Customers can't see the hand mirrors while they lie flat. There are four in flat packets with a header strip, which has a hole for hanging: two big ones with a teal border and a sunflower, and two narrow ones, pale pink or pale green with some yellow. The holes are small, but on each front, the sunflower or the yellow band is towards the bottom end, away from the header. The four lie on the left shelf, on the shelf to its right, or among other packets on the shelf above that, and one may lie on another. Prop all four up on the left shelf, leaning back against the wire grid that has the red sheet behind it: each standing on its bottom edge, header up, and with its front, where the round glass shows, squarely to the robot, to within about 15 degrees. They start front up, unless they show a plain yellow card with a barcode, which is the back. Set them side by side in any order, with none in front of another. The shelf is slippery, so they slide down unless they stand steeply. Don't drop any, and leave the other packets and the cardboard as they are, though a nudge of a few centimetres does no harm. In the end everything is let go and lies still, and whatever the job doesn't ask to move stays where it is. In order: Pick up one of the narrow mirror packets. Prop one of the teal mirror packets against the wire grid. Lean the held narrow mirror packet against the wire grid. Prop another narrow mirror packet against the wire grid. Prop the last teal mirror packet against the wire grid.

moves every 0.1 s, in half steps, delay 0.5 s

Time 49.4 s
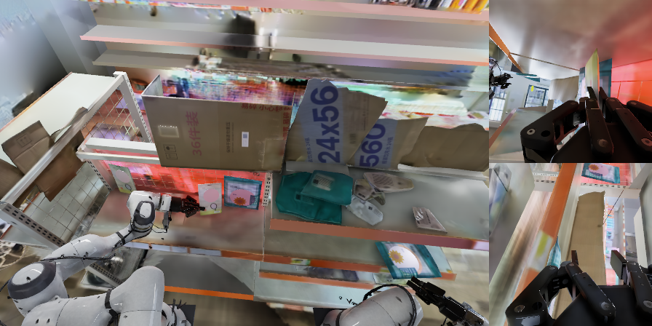C549 R687764316435516574485401508048e655679210 L456764400591541511480518596009e352703288

R507502495 Le501498502
R502498495 Le501496502
R503498497
R503498497
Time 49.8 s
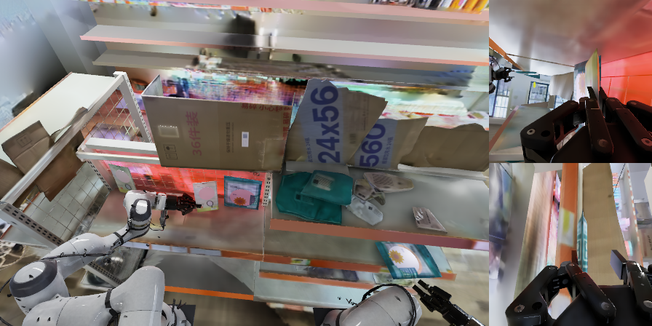C549 R699773315444516582498402518048e658685210 L452764403592537512481515597009e352703289

R503498497
R501498497
hold
hold
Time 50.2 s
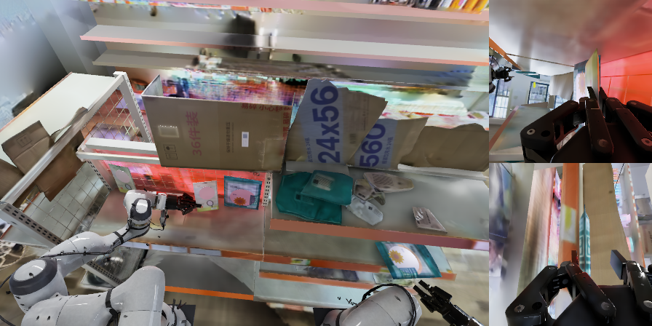C549 R700774315446516582499402518048e658686210 L452764403592537512481515597009e352701290

hold
hold
R489506523 L505512526
R480512545503500501500 L510524552
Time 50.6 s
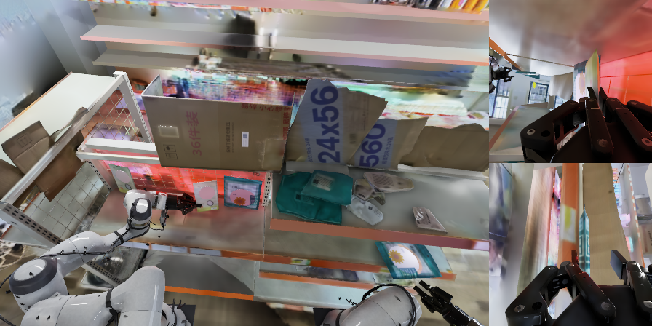C549 R700773315446516583499402518048e658686210 L452764403592537512481515597009e352701291

R474518558503500501488 L515530565
R478518552503500501488 L514526559e520500567
R486512533501500502492 L501518532e512484540
R489508523 L495512515
R491506516 L498508507
R491504516 L502510506
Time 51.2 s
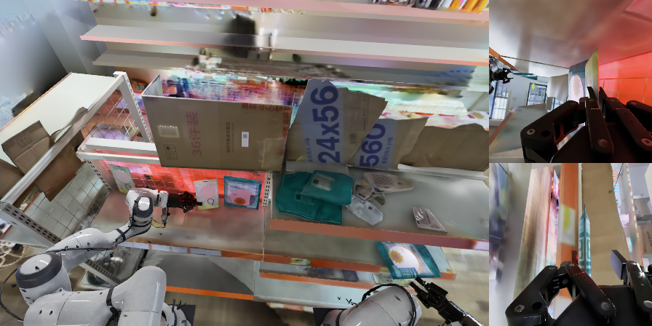C549 R697774320446514583499401517046e659687211 L453767409592538512481515597008e353702296

R494502508500500500491 L501508504e505486513
R501502502500500500491 L501504502e505476513
R502500499500500500486 L499500503500498500514
R502498499500500500492 L499500504500494500508
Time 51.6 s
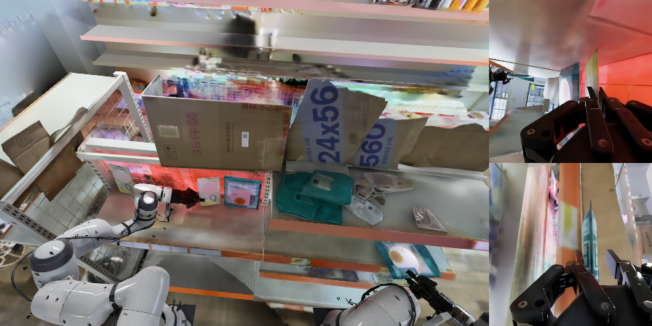C549 R694776327445513583500401516036e661690212 L454770416592538512481515597008e356701305

R500496500502500499481 L497500510499488498516
R500494500503500501487e494506494 L495500510500486500507e497490492
R500484500503500501481 L491498516500480500507e497488492
R502476499501500502482 L490500520500476500500
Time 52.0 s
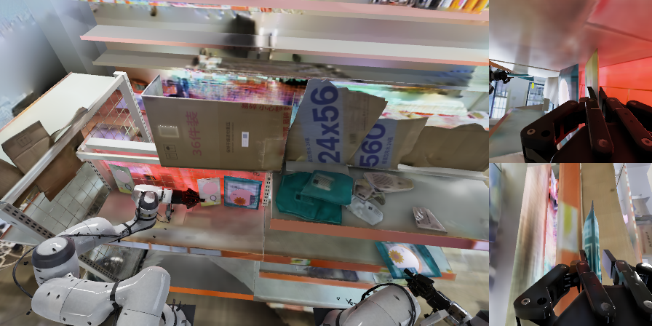C549 R693777329445513583500401516026e661690212 L454771416592537512481515597008e356699306

R499462498500500500482 L488500521502476499500
R497454499 L489500517500478500500
R497468499 L479492505499486498500
R499490498 L472484493500494500500
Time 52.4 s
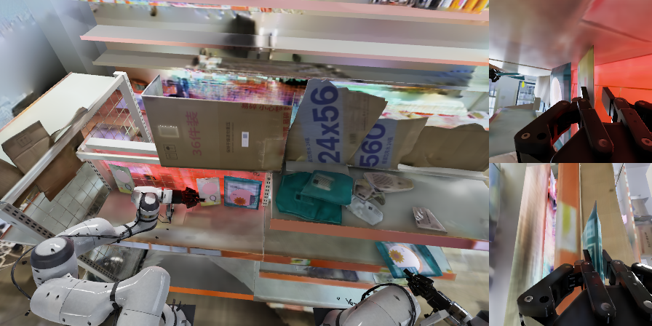C549 R693775329446512583501401514018e660689212 L453771419590537522471515595024e356698305

L470472475500496500500e488470460
L477464459500494500500
L493460451499490498500
L493464458502488499500
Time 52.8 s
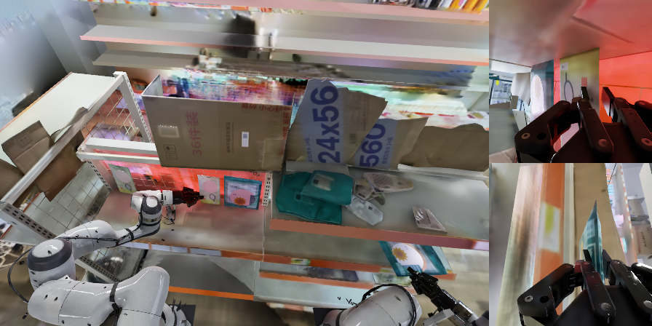C549 R693769329446512583500401514018e658687211 L451771423586537534458514590024e355697303

L495470463502490499500
L499482479
L498484484498496501500
L500484487
